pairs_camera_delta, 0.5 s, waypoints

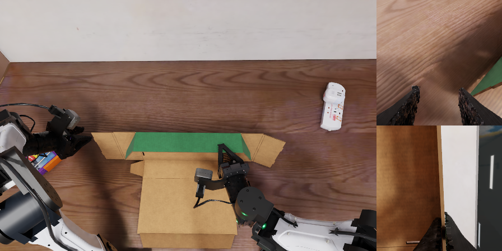R 93 63 698, -25 -81 53, 1 -55 -84, 3. L -320 29 793, 58 -14 81, 70 59 -40, 40. Camera 818, -1 -50 -87

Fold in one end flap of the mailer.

R: position x=+2 y=+10 z=+4 rotation rx=+1.8 ry=+1.4 rz=+0.1 grip=-3 | L: position x=+4 y=-16 z=+9 rotation rx=+8.5 ry=+6.9 rz=-2.8 grip=+8
